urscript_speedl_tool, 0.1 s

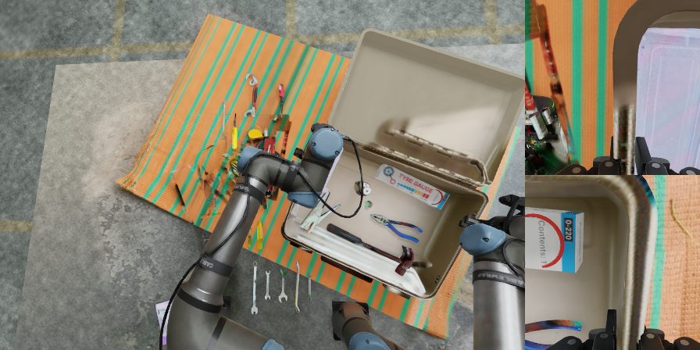R 630 814 -69, -1 100 0, 92 1 -39, 16. L 112 808 161, 3 100 8, 92 0 -39, 16. Camera 981, -8 99 13, 100 8 0

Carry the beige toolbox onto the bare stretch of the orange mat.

speedl(in_tool([-0.003, 0.005, 0.021, 0.00, 0.00, 0.00]), a=5) # right
rq_move(255) # right
speedl(in_tool([-0.001, 0.005, 0.021, 0.00, 0.00, 0.00]), a=5) # left
rq_move(255) # left
